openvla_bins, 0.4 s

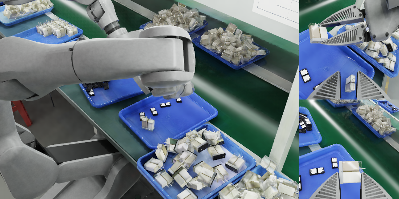R 130 -31 1261, 29 8 95, 94 -22 -27, 43. L -5 -40 1240, 51 86 8, -34 28 -90, 33. Camera 910, -1 -77 -64

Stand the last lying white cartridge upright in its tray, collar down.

117 125 117 132 103 77 79 135 111 126 108 120 133 75
